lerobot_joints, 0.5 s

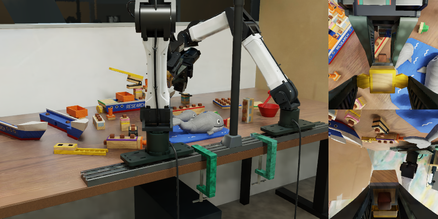R joints 21 127 106 -82 -64 61, 315 37 181, -41 80 -43, -80 -54 -24, 31. L joints -30 69 54 -32 8 28, 288 63 211, 52 -45 -72, -80 -55 -24, 63. Camera -784 651 379, 86 -46 -24, -47 -88 0
{"right_j1.pos": 21.0, "right_j2.pos": 127.2, "right_j3.pos": 106.5, "right_j4.pos": -81.6, "right_j5.pos": -64.5, "right_j6.pos": 61.0, "right_grip.pos": 32, "left_j1.pos": -30.3, "left_j2.pos": 69.1, "left_j3.pos": 54.5, "left_j4.pos": -32.0, "left_j5.pos": 8.5, "left_j6.pos": 28.3, "left_grip.pos": 66}

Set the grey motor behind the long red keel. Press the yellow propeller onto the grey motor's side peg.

{"right_j1.pos": 21.0, "right_j2.pos": 127.2, "right_j3.pos": 106.5, "right_j4.pos": -81.6, "right_j5.pos": -63.9, "right_j6.pos": 61.0, "right_grip.pos": 21, "left_j1.pos": -30.4, "left_j2.pos": 70.5, "left_j3.pos": 55.3, "left_j4.pos": -32.9, "left_j5.pos": 8.4, "left_j6.pos": 28.1, "left_grip.pos": 54}
